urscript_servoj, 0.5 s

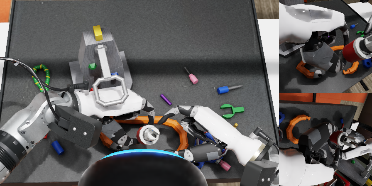R joints -26 -63 65 18 20 -57 -12, 238 -57 153, -12 96 -26, 93 20 30, 48, tips 5 69 185, -5 134 181, -14 82 116, -32 84 115, -51 89 116. L joints -44 47 -47 10 -1 -18 -33, 256 -17 108, -45 -57 -69, -73 68 -9, 28, tips -3 -76 183, -12 -122 179, -21 -81 116, -38 -83 114, -56 -87 113. Camera 2 17 861, 42 -3 -91, -1 -100 3
servoj([-0.4499, -1.1038, 1.1347, 0.3213, 0.3469, -0.9978, -0.2010]) # right
rq_move(127) # right
set_thumb([0.005, 0.069, 0.185]) # right
set_index([-0.005, 0.134, 0.181]) # right
set_middle([-0.014, 0.082, 0.116]) # right
set_ring([-0.032, 0.084, 0.115]) # right
set_little([-0.051, 0.089, 0.116]) # right
servoj([-0.7693, 0.8133, -0.8279, 0.1785, -0.0118, -0.3183, -0.5704]) # left
rq_move(181) # left
set_thumb([-0.003, -0.076, 0.183]) # left
set_index([-0.012, -0.122, 0.179]) # left
set_middle([-0.021, -0.081, 0.116]) # left
set_ring([-0.038, -0.083, 0.114]) # left
set_little([-0.056, -0.087, 0.113]) # left

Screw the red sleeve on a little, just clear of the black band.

servoj([-0.4642, -1.0840, 1.1418, 0.3555, 0.4074, -0.9995, -0.1687]) # right
rq_move(111) # right
servoj([-0.7725, 0.8152, -0.8236, 0.1699, -0.0085, -0.3165, -0.5642]) # left
rq_move(255) # left
